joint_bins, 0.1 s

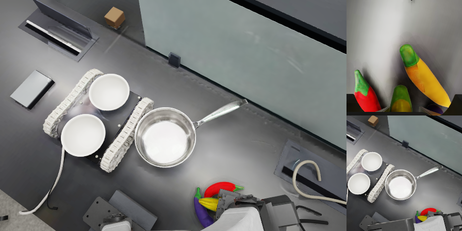R joints -48 101 52 -33 5 24, 187 -199 26, 3 -16 -99, -95 -31 2, 47. Camera 162 -48 668, 28 16 -95, 54 -84 2

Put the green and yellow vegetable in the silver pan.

128 128 127 129 128 128 162
